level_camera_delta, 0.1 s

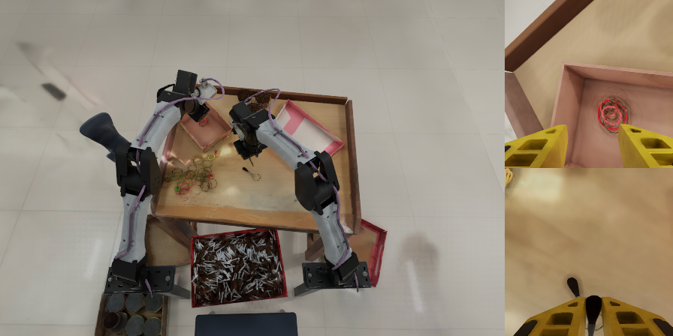R 2 896 518, -11 98 15, 87 2 50, 10. L -182 861 696, 15 80 58, 74 29 -60, 35. Camera 970, 2 89 46, 100 -2 0

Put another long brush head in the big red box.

R499500500500499500490 L500500500500500500499
